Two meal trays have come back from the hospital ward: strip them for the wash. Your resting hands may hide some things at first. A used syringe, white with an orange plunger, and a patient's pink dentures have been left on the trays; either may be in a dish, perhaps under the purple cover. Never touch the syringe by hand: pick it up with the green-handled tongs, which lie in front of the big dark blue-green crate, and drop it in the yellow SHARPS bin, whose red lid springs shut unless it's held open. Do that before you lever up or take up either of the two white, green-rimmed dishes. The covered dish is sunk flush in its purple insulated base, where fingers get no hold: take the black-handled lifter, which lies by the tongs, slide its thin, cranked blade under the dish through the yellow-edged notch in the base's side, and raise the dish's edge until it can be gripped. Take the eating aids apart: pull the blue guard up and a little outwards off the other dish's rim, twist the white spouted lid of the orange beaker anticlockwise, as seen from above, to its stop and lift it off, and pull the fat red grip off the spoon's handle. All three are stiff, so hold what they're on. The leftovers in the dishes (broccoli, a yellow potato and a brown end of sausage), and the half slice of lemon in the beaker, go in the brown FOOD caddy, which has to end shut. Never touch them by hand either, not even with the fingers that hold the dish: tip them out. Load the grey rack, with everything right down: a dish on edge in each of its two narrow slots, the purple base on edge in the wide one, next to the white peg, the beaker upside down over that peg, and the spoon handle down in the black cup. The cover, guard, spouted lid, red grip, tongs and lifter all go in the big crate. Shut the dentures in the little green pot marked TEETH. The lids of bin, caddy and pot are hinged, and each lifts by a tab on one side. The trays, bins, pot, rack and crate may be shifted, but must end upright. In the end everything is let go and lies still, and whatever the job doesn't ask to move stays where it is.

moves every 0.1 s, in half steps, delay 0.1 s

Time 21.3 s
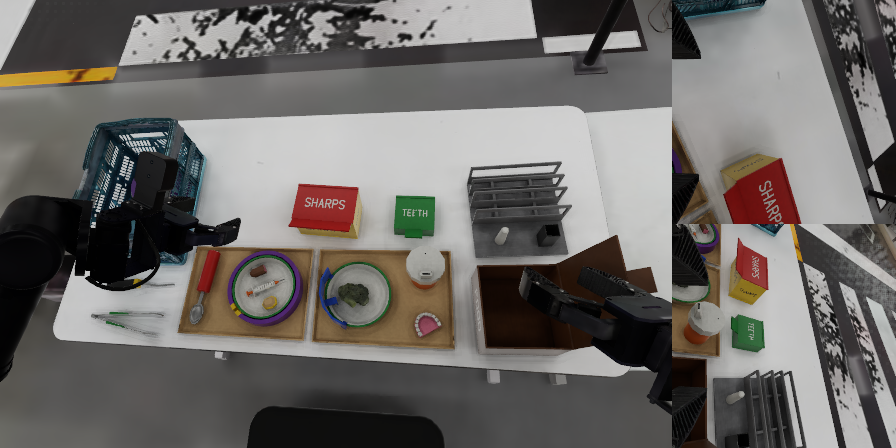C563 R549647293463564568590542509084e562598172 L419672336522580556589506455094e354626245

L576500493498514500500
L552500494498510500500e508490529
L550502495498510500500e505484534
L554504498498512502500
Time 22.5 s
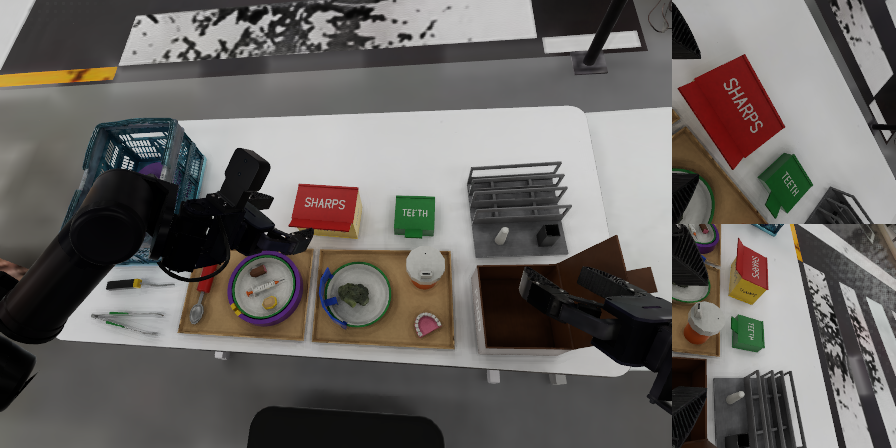C563 R549647293463564568590542509084e562598172 L455674331537581545575503434094e368623261

L575508485501516494500
L547508489502510498500
L549508487501512496500
L558510483503514493500
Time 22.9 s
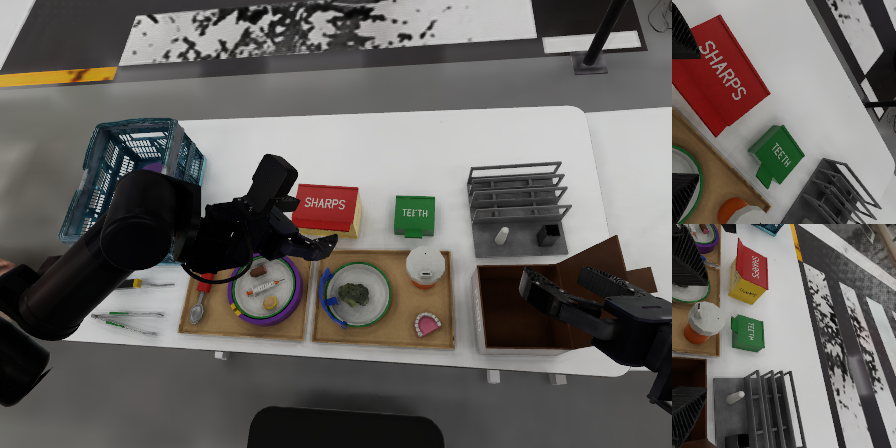C563 R549647293463564568590542509084e562598172 L467676329544579542569501427094e373623263

L569512478505516491500
L546510483503512495500
L544514481503510493500
L556516480506514489500
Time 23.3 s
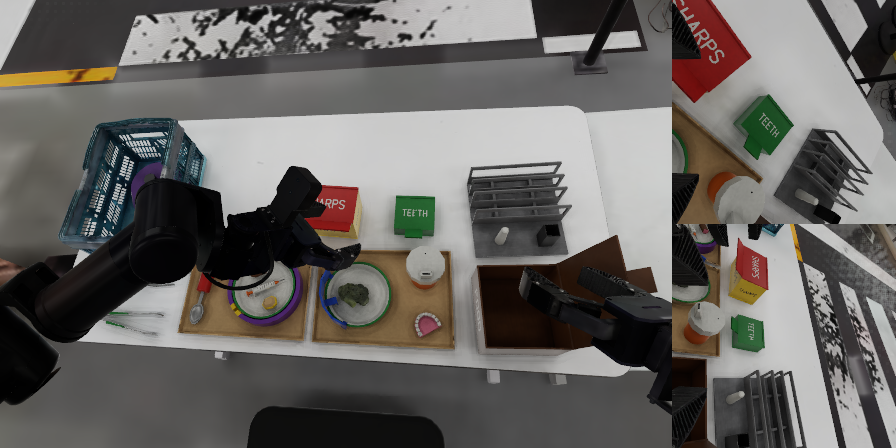C563 R549647293463564568590542509084e562598172 L480678326552575540561500421094e376623264

L566522466506516487500
L543520474503512493500
L545520473505512491500
L553520476508514489500
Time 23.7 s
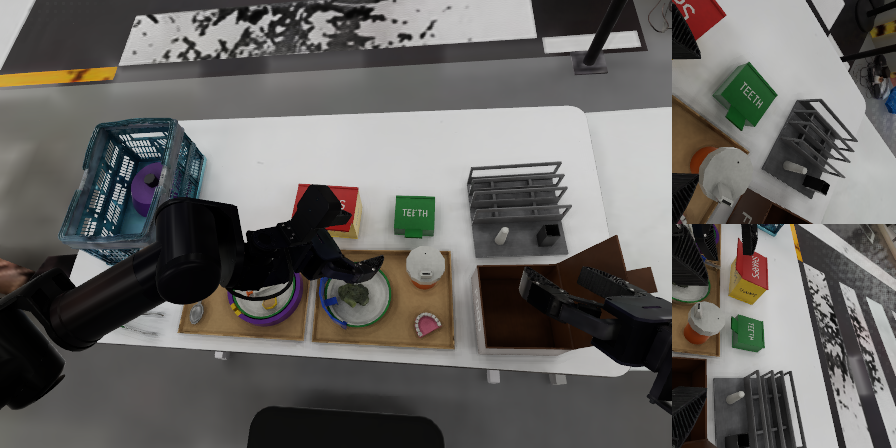C563 R549647293463564568590542509084e562598172 L490680322561569538554499416094e377625263

L559526463506516487500
L542522470505510491500
L535520477503508493500
L535516479503508492500
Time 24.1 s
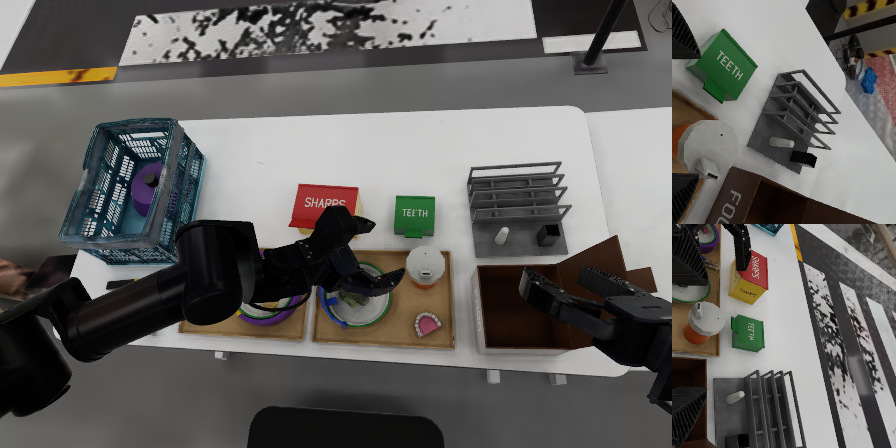C563 R549647293463564568590542509084e562598172 L500684317570562536546500411094e380626261

L530514481503508493500
L522516485503506495500
L521510489503506495500
L514510488
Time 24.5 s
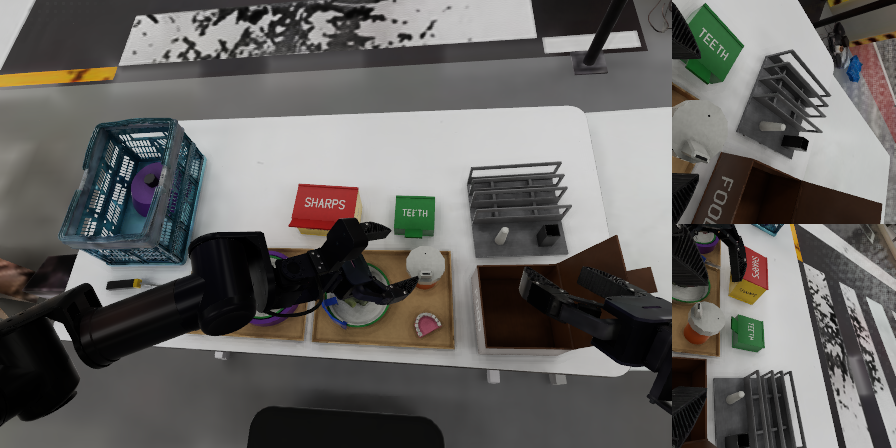C563 R549647293463564568590542509084e562598172 L506685314574558534541500409094e382628260

L511508492500502498500
L513506492501504496500
L513508492
L511508492502502498500
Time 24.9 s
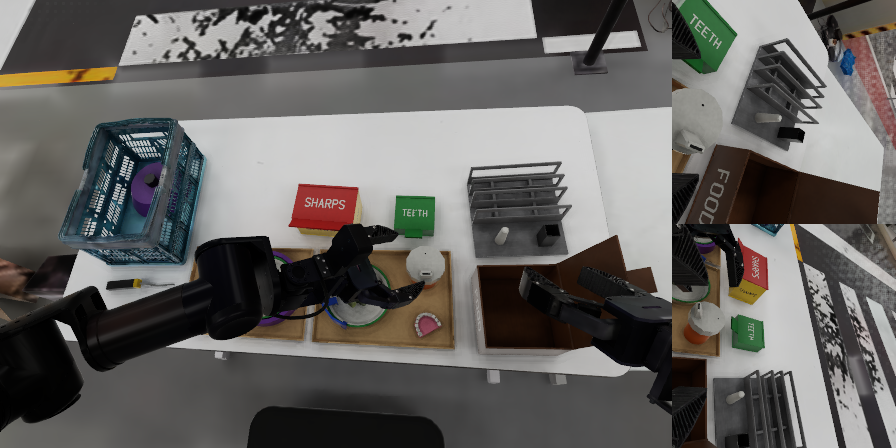C563 R549647293463564568590542509084e562598172 L509687312577556532539500408094e384628260

L509504495
L501506496
Le499494506
Le497494508
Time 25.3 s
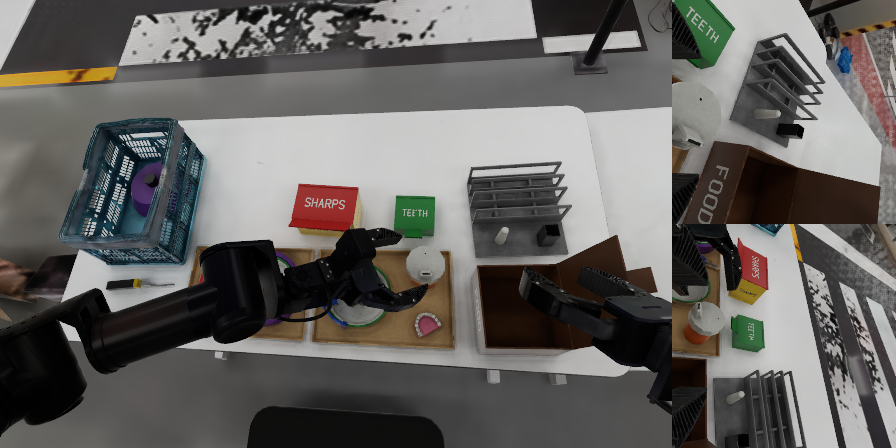C563 R549647293463564568590542509084e562598172 L510687311577554532538500408094e384629259

L496500503
L495502505
L496500503
hold
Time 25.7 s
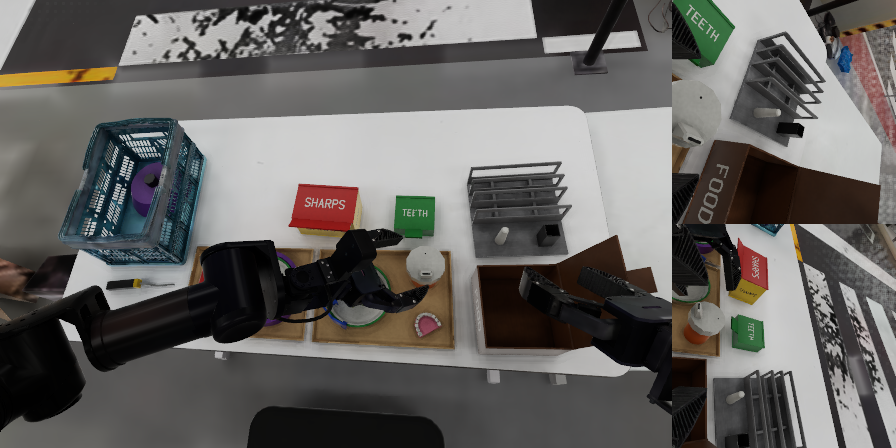C563 R549647293463564568590542509084e562598172 L510687311577555532538500408094e384628260

hold
hold
hold
hold
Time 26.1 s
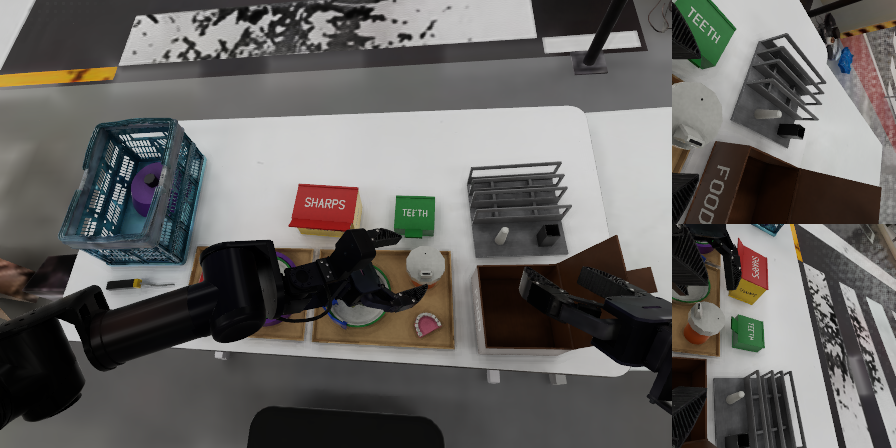C563 R549647293463564568590542509084e562598172 L510687311577555532538500408094e385628260

L511516504
L520536509
L524550509
L521554507
L521552507
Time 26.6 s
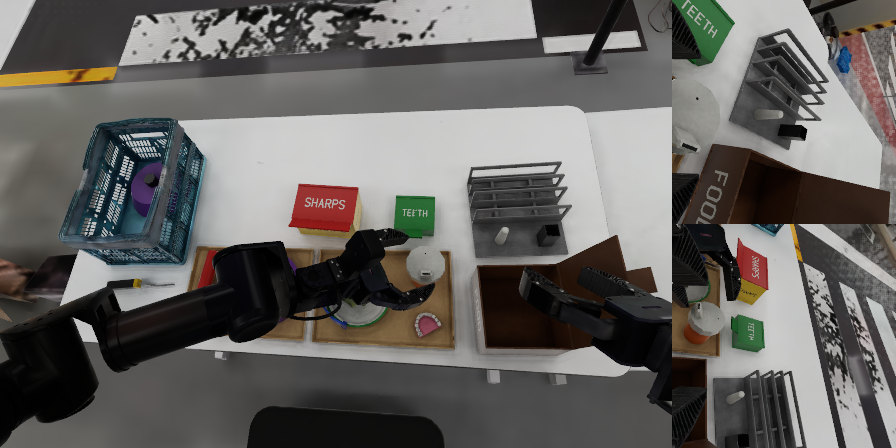C563 R549647293463564568590542509084e562598172 L515694313578554532538501408094e391629260

L522552509
L513536504498500502461
L502518500498500502461
L498506498500500500466
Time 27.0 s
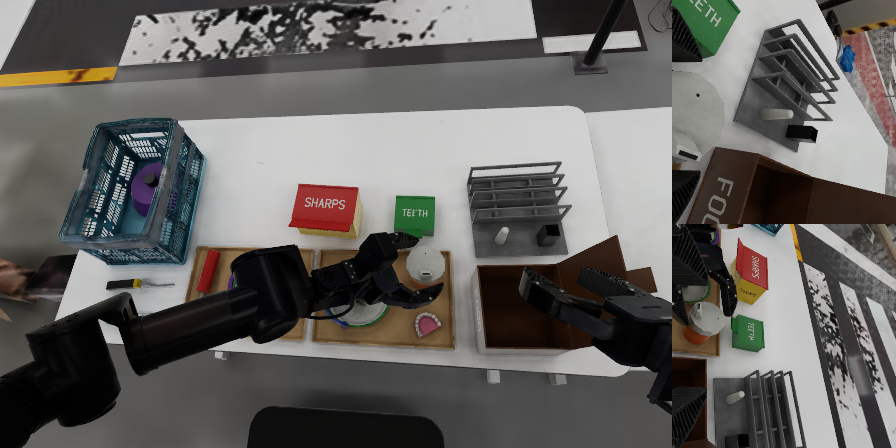C563 R549647293463564568590542509084e562598172 L517700315577555532538500408074e397629259

L500502498500502500481
L500504498500500500484
L498504500500500500484
L498502500500500500484
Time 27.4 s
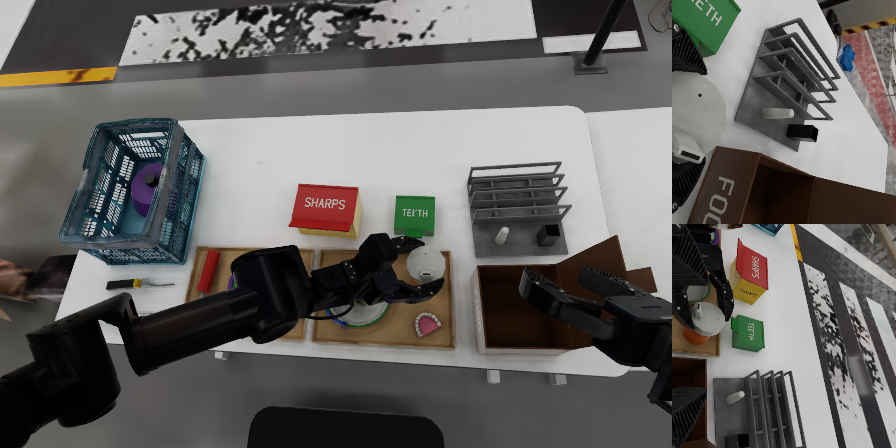C563 R549647293463564568590542509084e562599172 L518700315578554532538500407072e397629259

R475498506502498512500
R451496511503496524500
R443496512504494528500
R443496512504494528500
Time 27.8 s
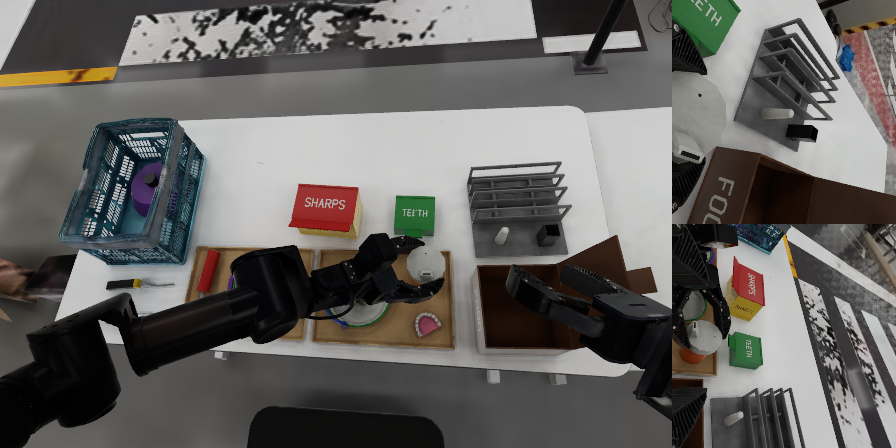C563 R543646294455558568585551512084e561600173 L518700315578554532538500407072e397629259

R449496512503496524500 L494472499498500498490
R457498510501496522500 L486444500497498496490
R463498509501496520500 L491420505501498492490
R459496512503496520500 L484416502497496482490
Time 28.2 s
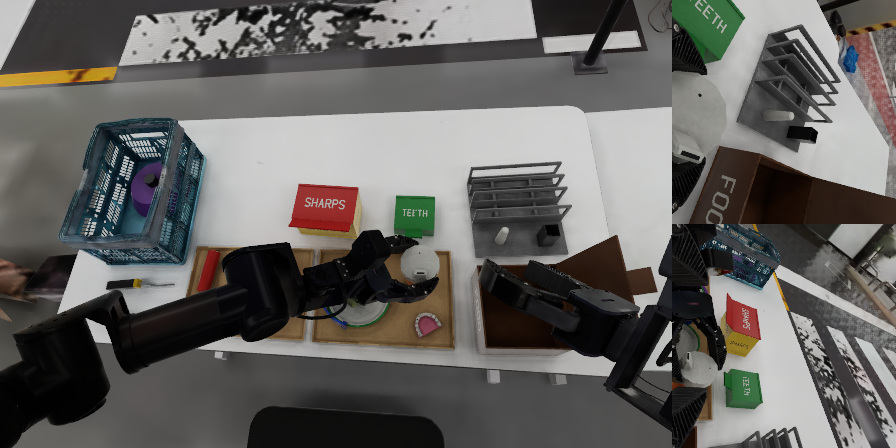C563 R533645296444549567575565516084e561603175 L514696314577555532539499408072e392629259

R451494513503496522500 L470424500492494475490e432500494
R463496509503496518500 L470450502495494481490
R463498508503496518500 L470450500495492477490
R455496511503496522500 L463442495489490469490
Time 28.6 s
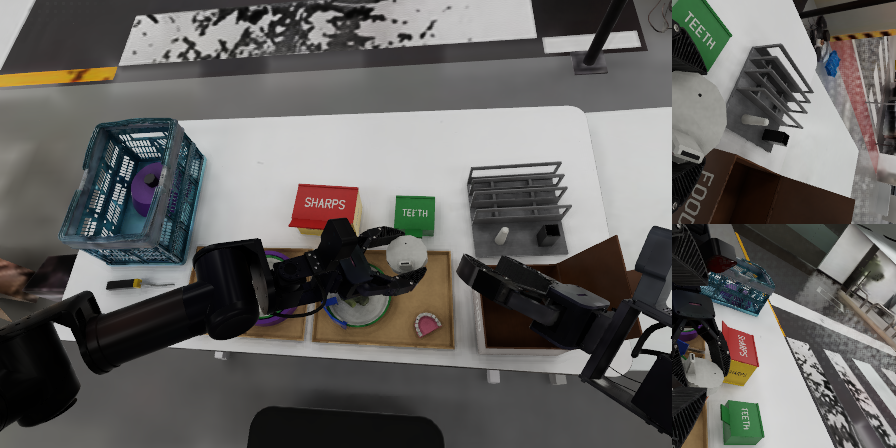C563 R524644298435538566564574520084e560606178 L508683314584544533542488410072e380629257

R465498507501498518500 L465460499493492477490
R465498509501498518500 L467456499493492477490
R457496512503496522500 L461442498489492469490
R463498509502496516500 L466458501493492477490
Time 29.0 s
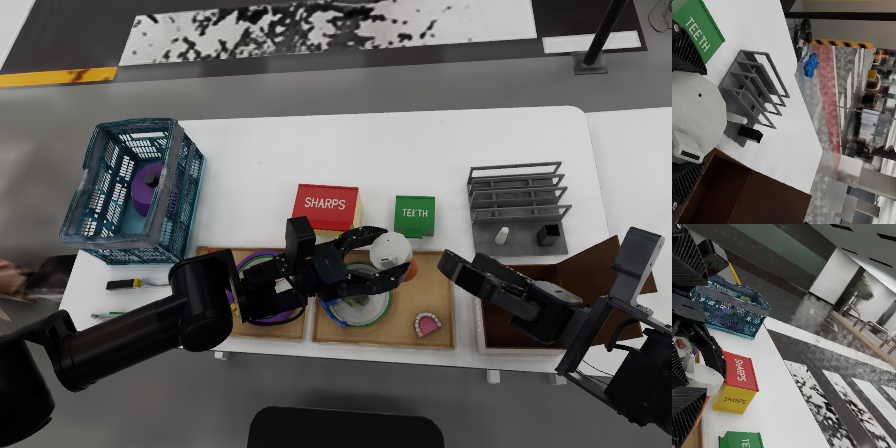C563 R517643300430529565554581522084e559609179 L501676314588533535544476414072e372630252

R463498509500496516500 L466456501493492477490
R455494511503496522500 L461442498489490469490
R465498507503498518500 L462458504493492477490
R465498509501498518500 L465458499493492477490
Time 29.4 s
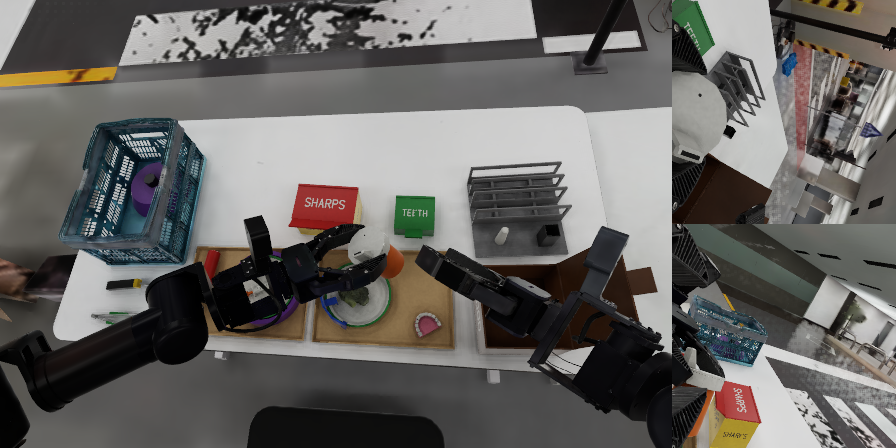C563 R509643301425518563542587525084e558613182 L492669314590520539544463418072e364631245

R457494512503496522500 L458444500492490471490
R465498509503496518500 L464458499495492477490
R463500508501496518500 L464458499493492477490
R455496511503496522500 L456446500489490469490
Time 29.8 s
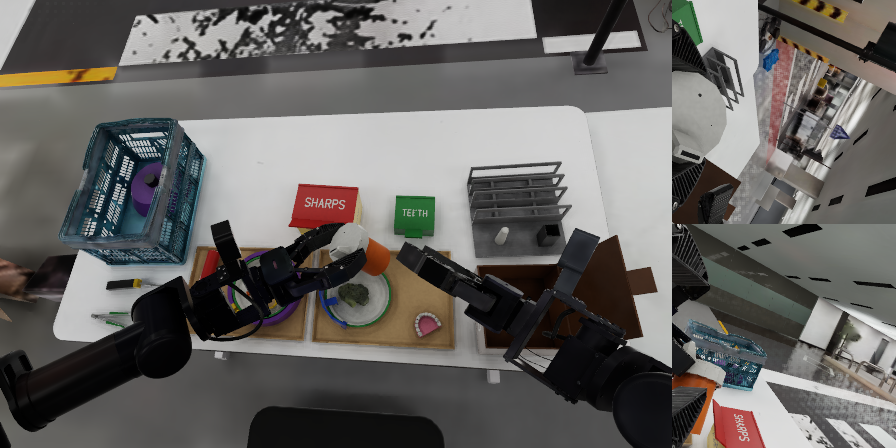C563 R501642303421506561528592527084e555618186 L484660314590507544541450424072e359631238

R463496509502496516500 L464456501493492477490e485504464
R465498509502496516500 L465458499493492479490e487504464
R457494512503496522500 L456444500492490471490
R463498508501496518500 L462456502493490477490
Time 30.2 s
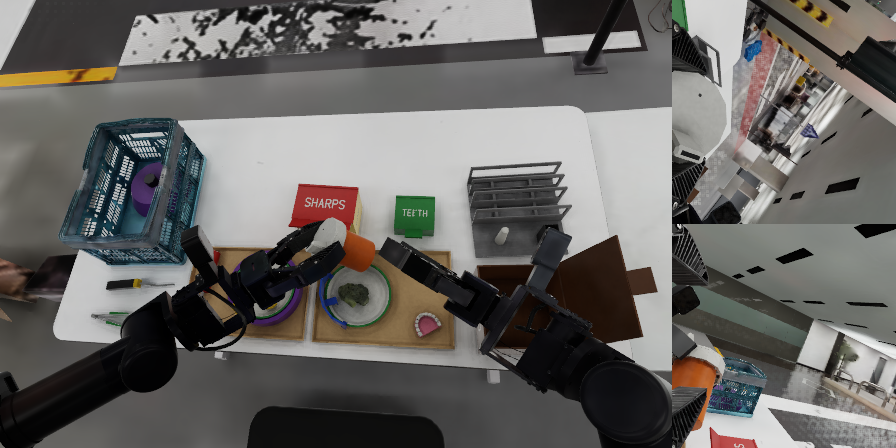C563 R494641305420496559517594529084e552622189 L477653314587496548536439429072e355631232

R463498509501496518500 L462458502493490477490
R457494512503496522500e465532521 L454446501491490469490
R463498509502498516500 L462458502493492477490
R465496509502498516500 L466462501493492481490
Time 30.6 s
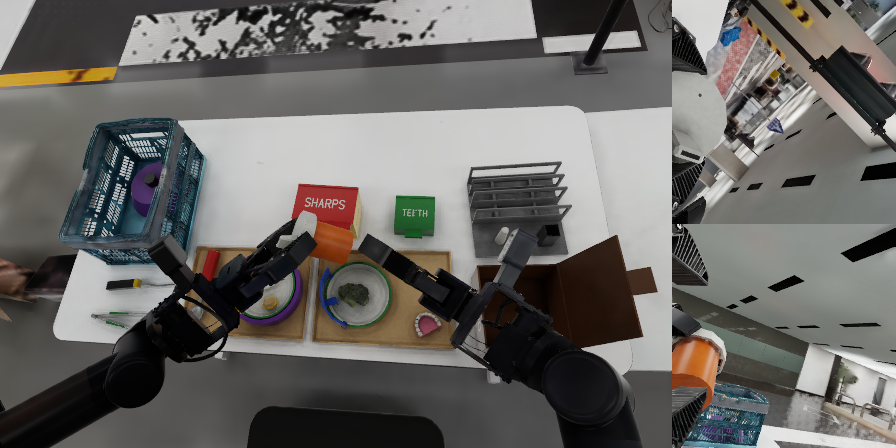C563 R486640306419484557503595531084e547627193 L468645314582484554529429436072e352631226

R465496509503496518500 L462454502493492477490
R463498508500496516500 L462456500495492477490
R481500505499498508500 L478472501498494486490
R484500504501498508500 L482476501496496488490
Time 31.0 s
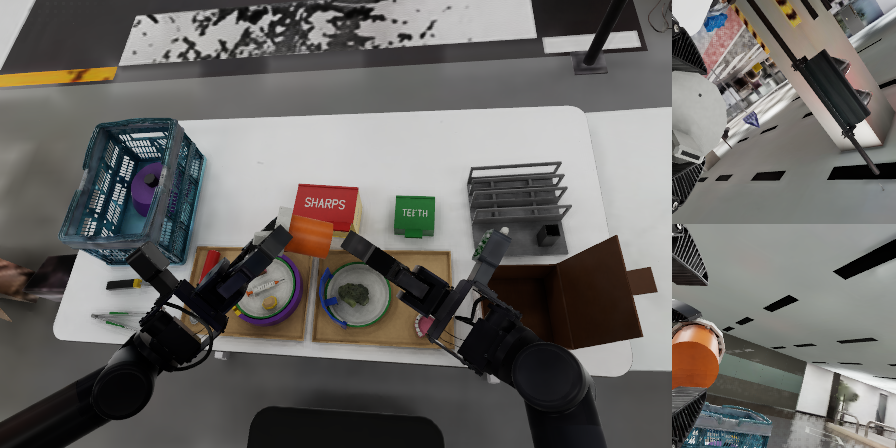C563 R479639308420475555492595532084e542631196 L461639314577476560522423441072e350630222

R485498506501498510500 L480474503496496486490
R481500505501498508500 L480472501498496488490
R484500504501498506500 L484476500499496490490
R488500504501500506500 L486478502499496492490
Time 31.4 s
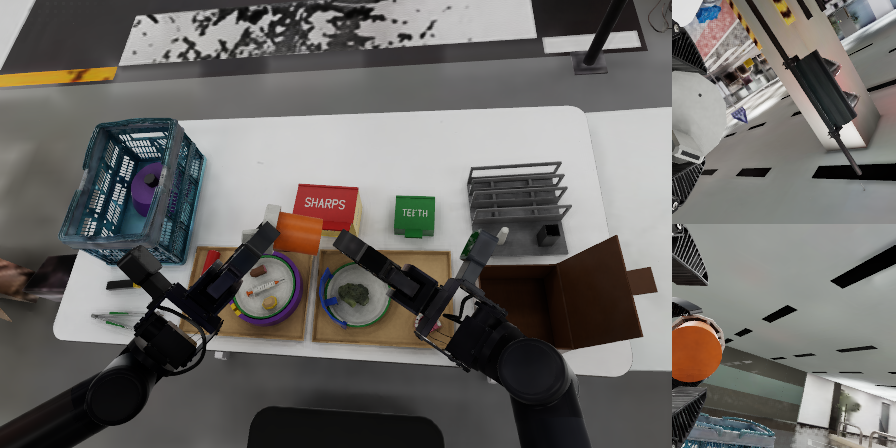C563 R476639308421470554487594532084e540633198 L458636314574473562518420443072e349629220

R490500503501500506500 L486480502499496492490
R490500503501498506500 L486480502499496492490
R490500503 L488482502499498490490
R490500503501500504500 L490482501499498492490
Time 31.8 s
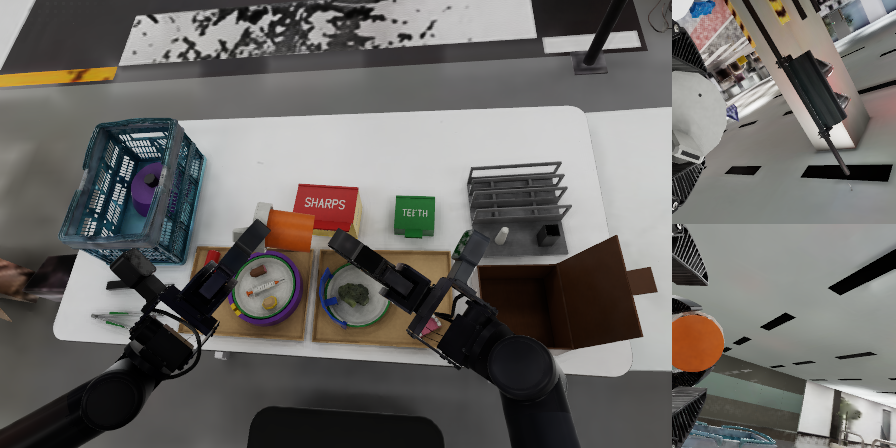C563 R474639309422467553483593533084e538634199 L456634314571471564515418445072e349629219

R494500501 L492488501
L496490503
L498492502
L498490502
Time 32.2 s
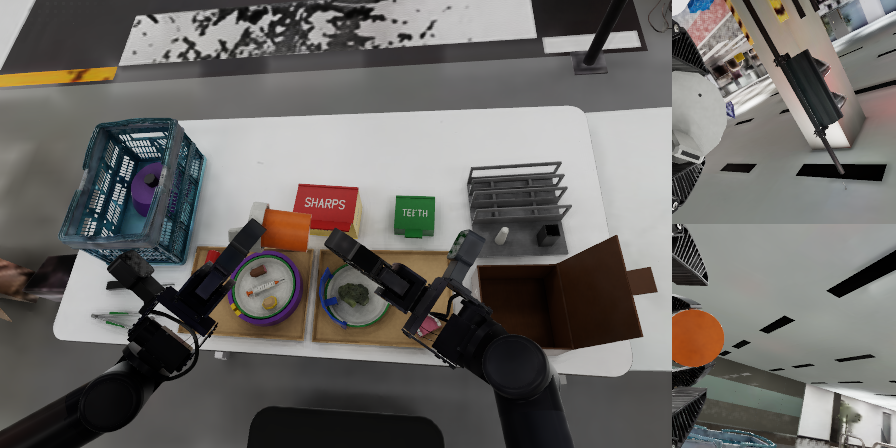C563 R473639309423465553481592533084e537635199 L455633313570470564514417446072e348629218

L498490502
L498492502
L498496502
L498496502
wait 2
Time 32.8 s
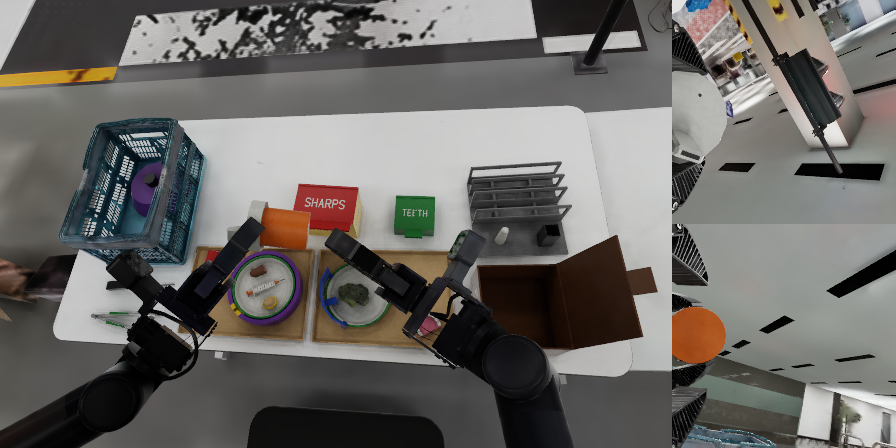C563 R473639309423465553481592533084e537635199 L455632314570469564514417445072e348629218

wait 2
R476494502
R452490503
R437482501
R440482503
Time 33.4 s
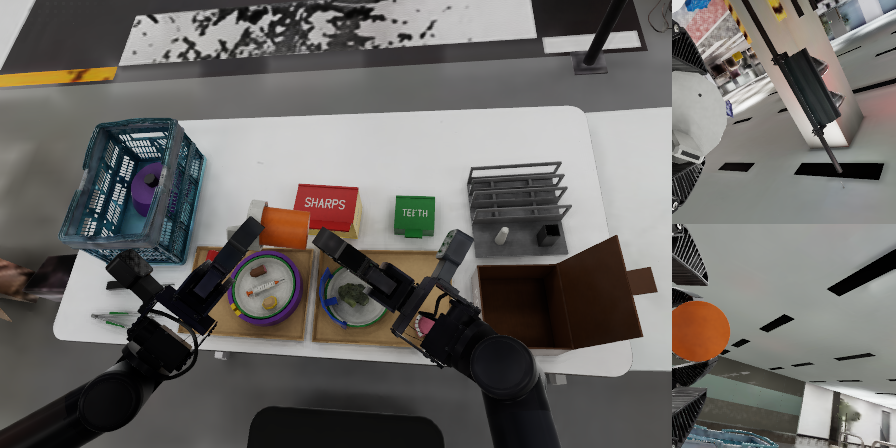C563 R467638309423466553482593533084e534636199 L455632314570469564514417445072e348629218

R464488501500498500460
R486492500500498500460
R498496500500500500462
R500498500500500500480
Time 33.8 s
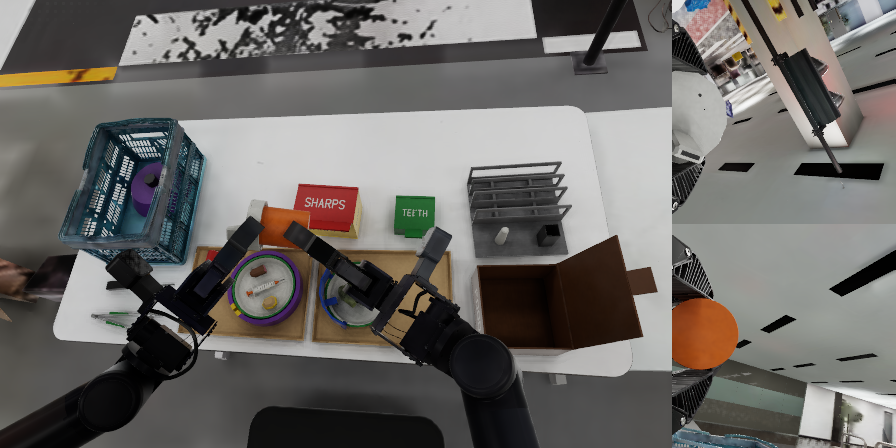C563 R461636310422466553481593533056e531637199 L454632314570469565514417446072e348629218

R500500500500500500485
R500500500500500500485
R500500500500500500485
R500500498516504498490 L502502500484498502490
R500500498532508495490 L502504500470494502490
R498498498536508497490 L500502500464492501490
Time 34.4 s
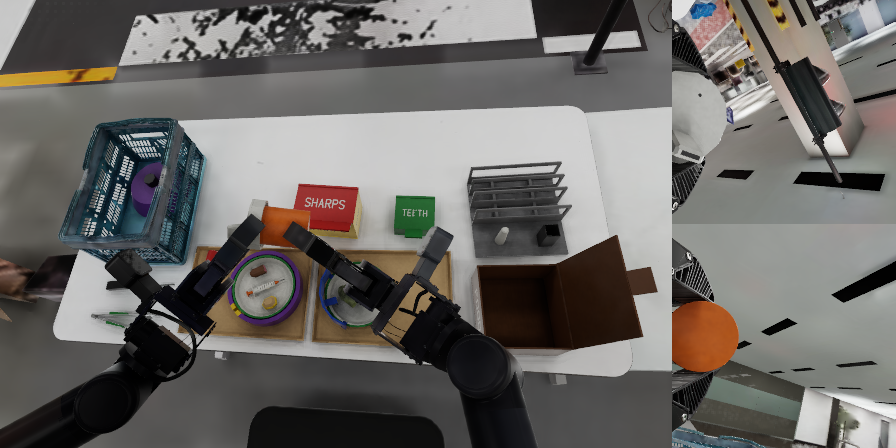C563 R462636310423463552484590541056e530637200 L455633314569475568516414452072e347628218

R496498501536508499490e499504518 L498504500462492504490
R496498501536508499490e499504522 L498502498462492504490
R495498497536506497490 L498504498462490504490
R498498498520504499490 L500502498478494501490
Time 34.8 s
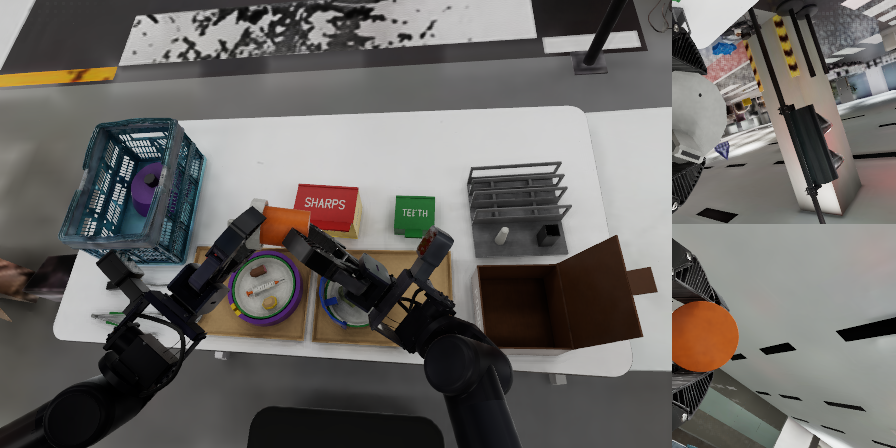C563 R462636309425452545489576564056e529638202 L454634315565497576521405478072e345626216

L500498498494498499490
L482498501
L466494503
R502502502 L456490506
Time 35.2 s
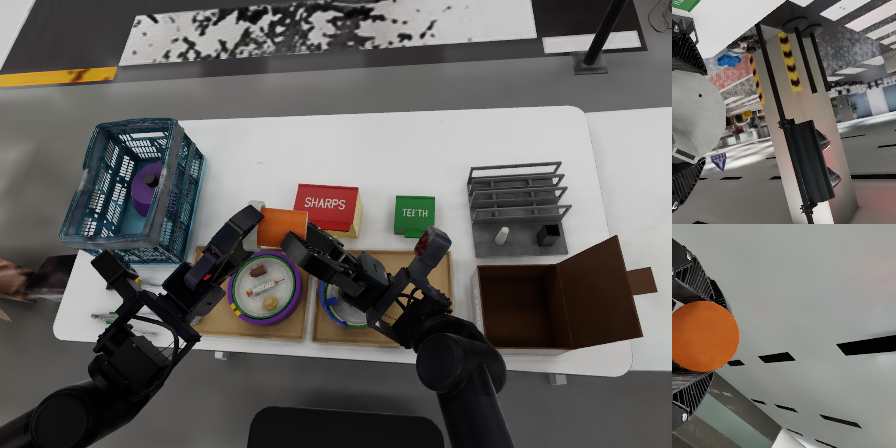C563 R460635309425449542489573568056e528639204 L453634314565501576521404484072e343625215

R509502507e519496507 L455488513
R507502503e521494507 L467492507
R495500497 L474500502
L478500503e488488490
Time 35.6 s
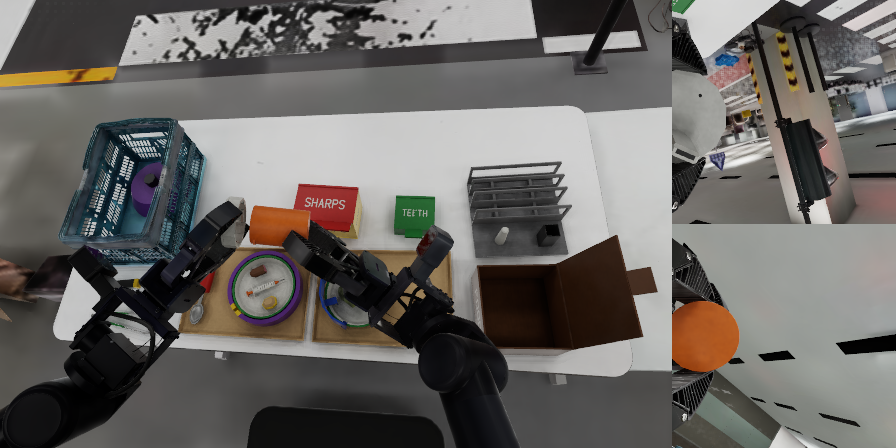C563 R462636309425449543490573568056e530638204 L446631315564501577521404483072e338620215

L482502503e492490489
L482500503
L482502503
L482500503
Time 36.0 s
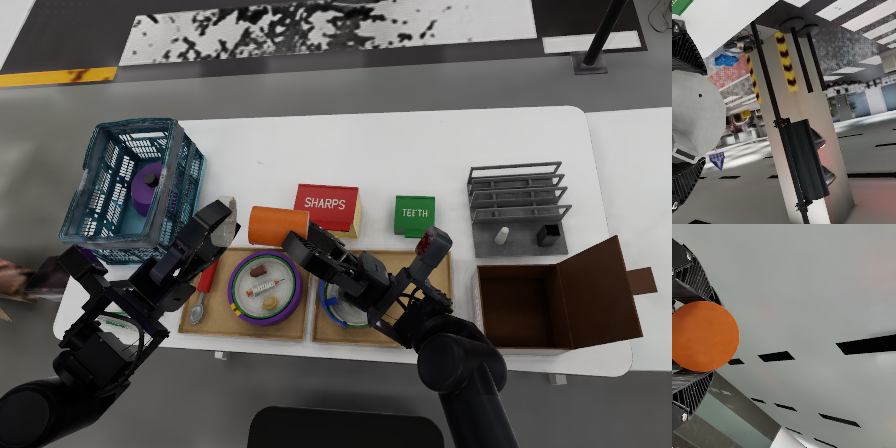C563 R461636309425449543490573568056e530638204 L442631316564501577521404483072e335617214

Re513496506 L488502502
Re513496506 L494504501
L498504500
L498506500
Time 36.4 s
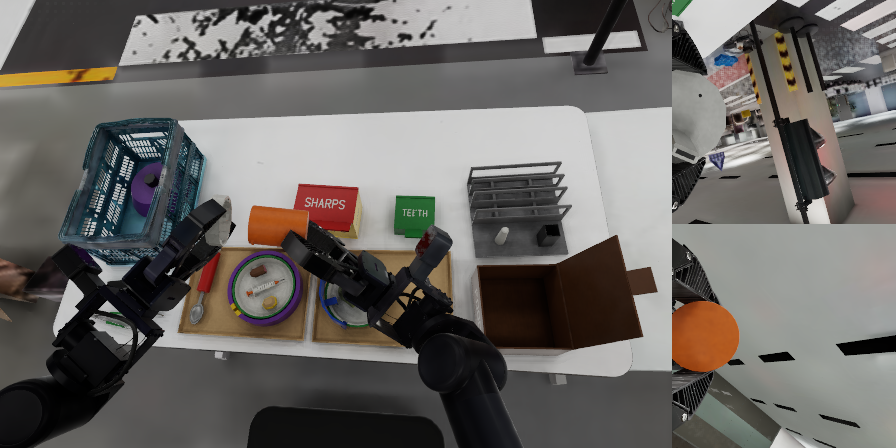C563 R461635309425449543490572568056e531638205 L441630316564501577521404483072e334616214

L498506500
L496506501
L498504500
hold
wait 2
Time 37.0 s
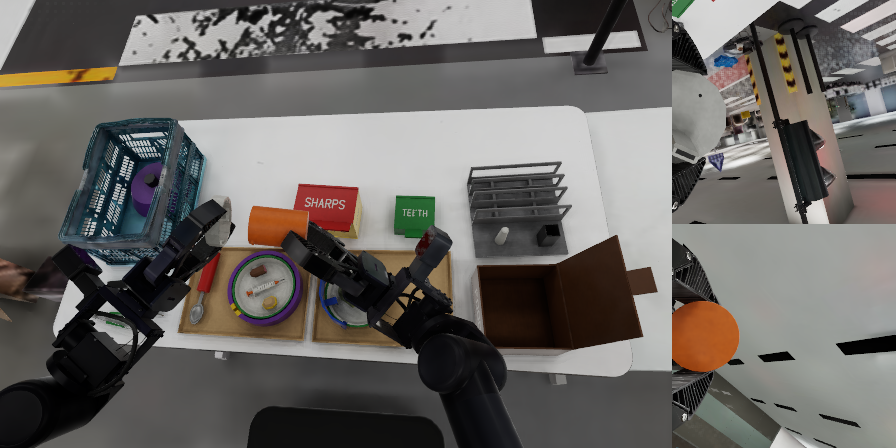C563 R461636309425449543490572568056e532637204 L441631316564501577521404484072e334615215

hold
R527508492501506496490 L493510507497504508490
R556518484503514493490 L486520512494508515490
R571524477503518492490 L481518519495508519490
R546516483501512494490 L486512514498504514490
R546514481501512494490 L486510514498506514490
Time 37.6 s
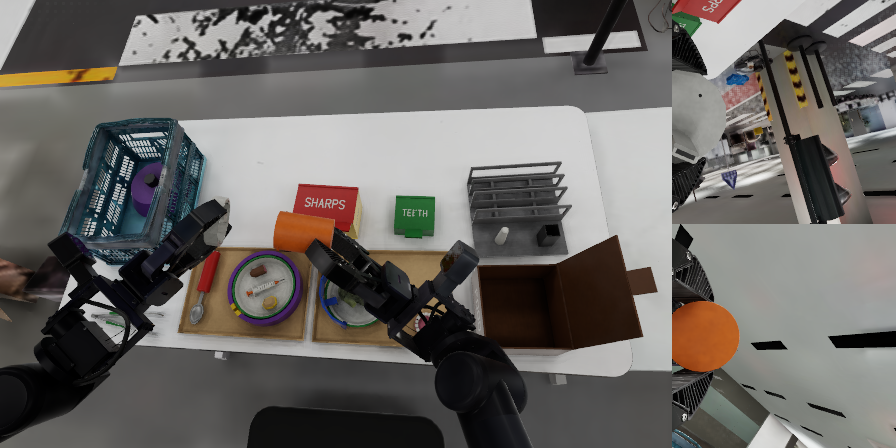C563 R472640306428452550500572569056e535635198 L438635318566511574530406487072e330610218

R558514479503514493490 L486518514494508517490
R569522476501518492490 L479518521495508521490
R546514483501512494490 L486512516496506515490
R546514481501512494490 L482512517498504514490
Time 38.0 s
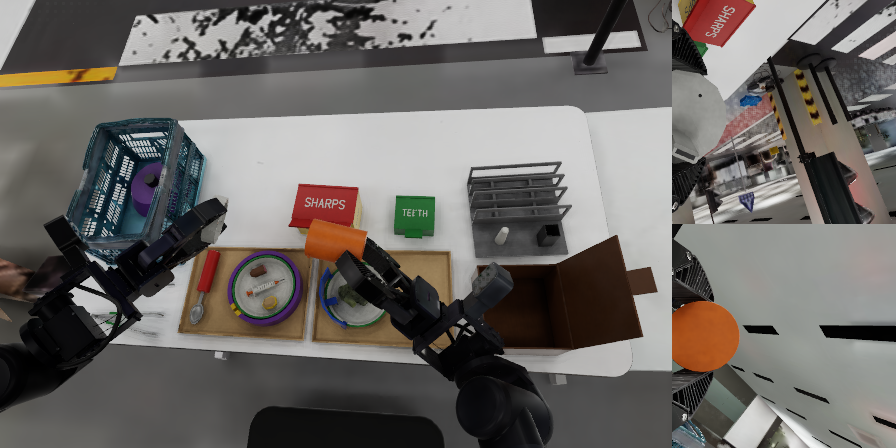C563 R482642303431455556510571570056e537633192 L436638320568521570539409489072e327606222

R558516479503514492490 L478518517494506517490
R569524476503518492490 L473520522493506521490
R548518483501512494490 L481510519498504514490
R546520483501512496490 L480510517498504514490
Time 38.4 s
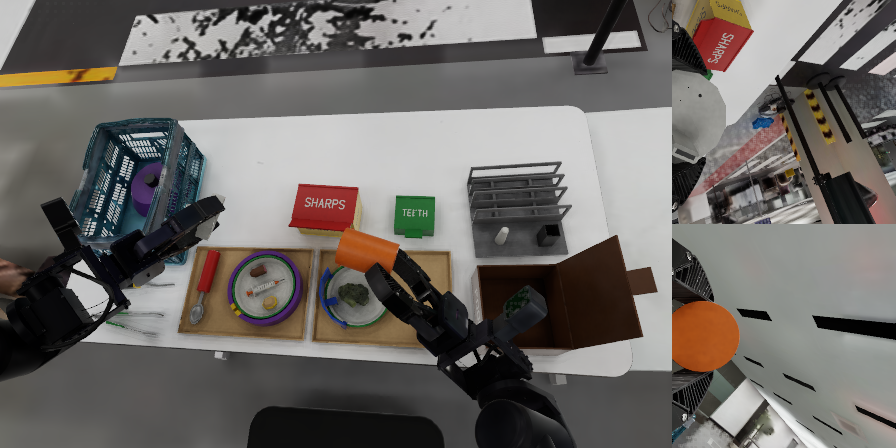C563 R493645300434457562520569570056e538630186 L433642322568532566549413491072e325602225

R556520480503516493490 L474518516495504519490
R567528476501520492490 L467516523495504521490
R546520481499512496490 L478510517496504513490
R545520479501512496490 L475510520496504515490
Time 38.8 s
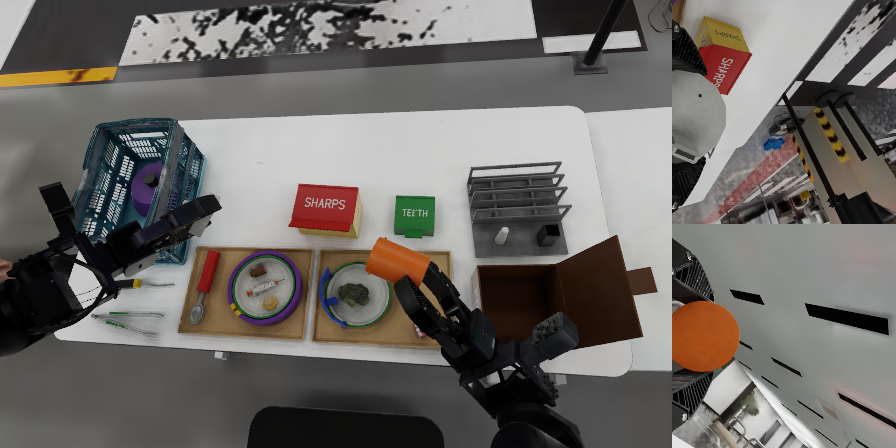C563 R505650296440459569531567567056e537628181 L428646325566543562559420493072e324598228

R555522476503516495490 L468516519495504519490
R565532472501520496490 L461516526495504521490
R544522481500514498490 L475510520496502513490
R544522481502512498490 L471510520496500515490
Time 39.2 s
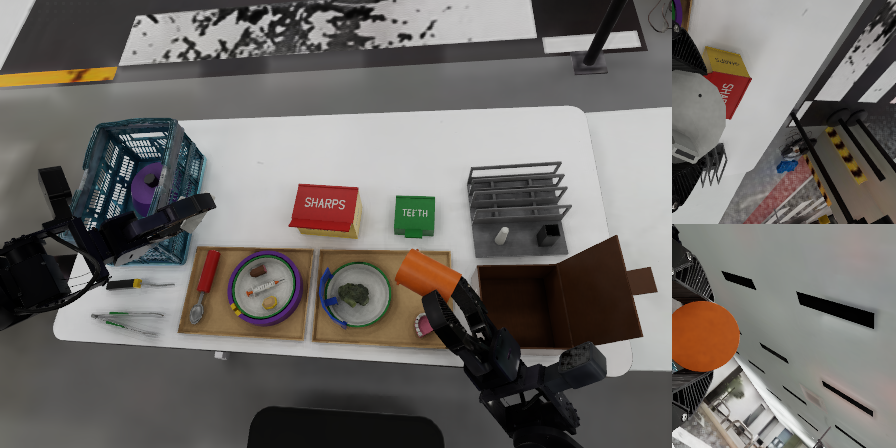C563 R514654292446459573539565565056e535628179 L423649328562553558568426495072e324597231

R555526476503516495490 L466516517495502519490
R565534472501520496490 L461516522493504519490
R543522479502514498490 L474510516496502513490
R543524479502514498490 L470508519496502513490
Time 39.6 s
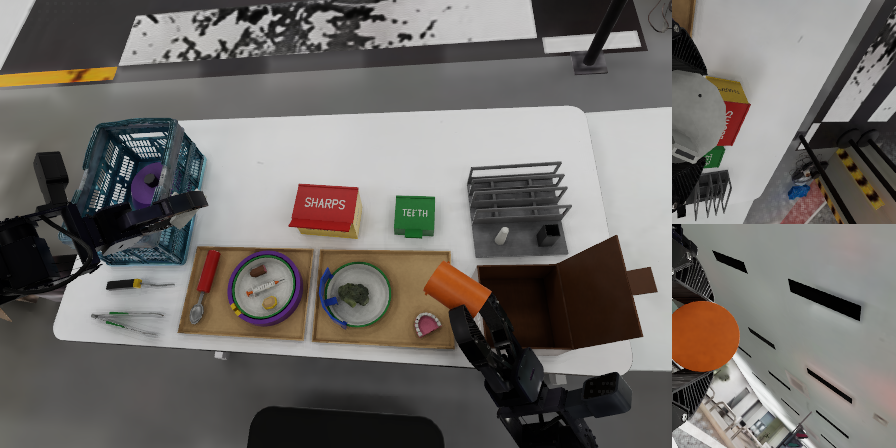C563 R524659288453459578547563562056e533628178 L417652331556562555576435496072e324596234

R553528476502516498490 L466516517492502517490
R563534473502520498490 L455516525493502521490
R542522482502514498490 L472508516496502513490
R542524482497516496490e504500501 L462510520494500517490
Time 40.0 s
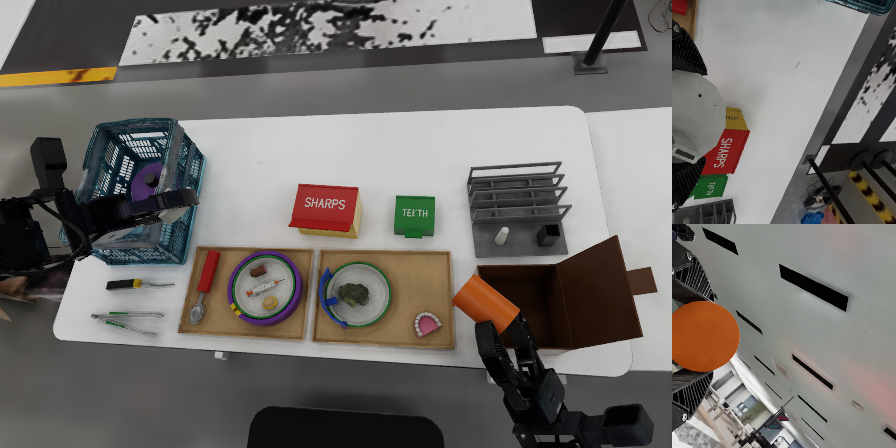C563 R534664283461459582555561557056e531630178 L410655333549571551583444498072e325596238

R551528478497520494490e506498499 L447520522489502524490
R540528480495514495490 L455512523493502519490
R530524483491512493490 L449508524493500519490
R534520487489516492490 L440514521489502524490
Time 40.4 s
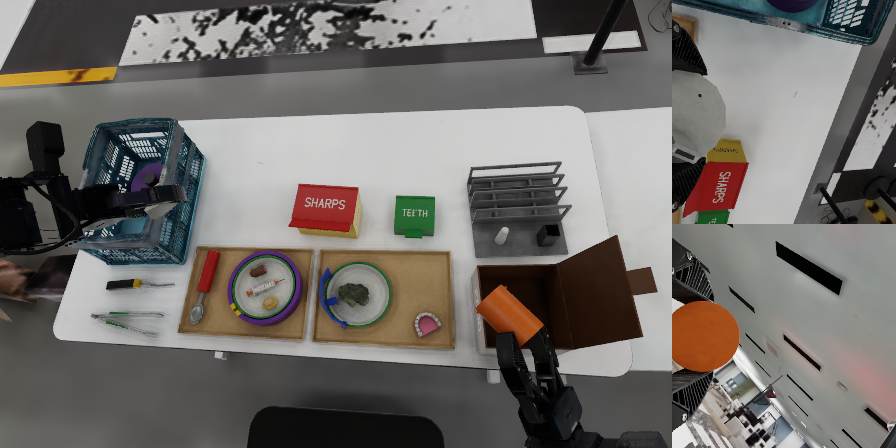C563 R543669280469462587563561548056e531629178 L400659337539580545590457500072e327596242

R526516486491512493490 L449510524493502519490
R517512491489510492490 L451508521493500519490e516506528
R517514493482514490490 L438512519489500524490e519506532
R515508492487510492490 L447506522493500519490
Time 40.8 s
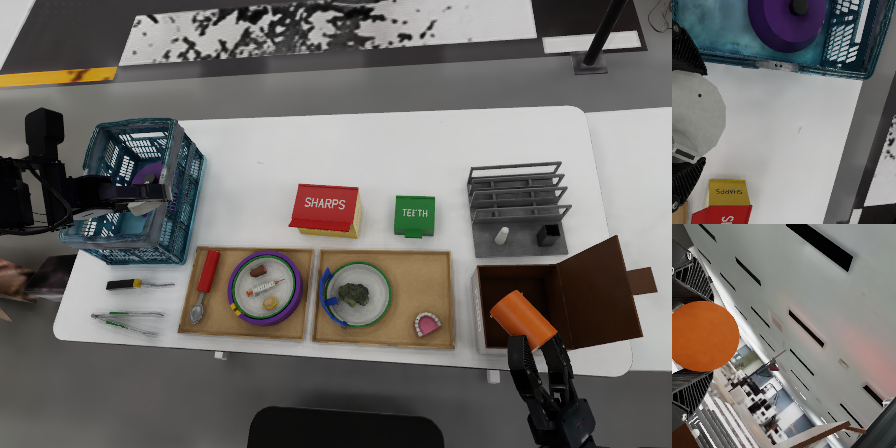C563 R548673278476472593571560536056e531627175 L389662339525589539596472501072e330596248

R507506493485508492490e518472469 L443502523493500519490
R508506499480510491490e523464464 L436508518489502524490
R499504496483506492490 L442506517493500519490
R496504499480506491490 L440504517493502519490
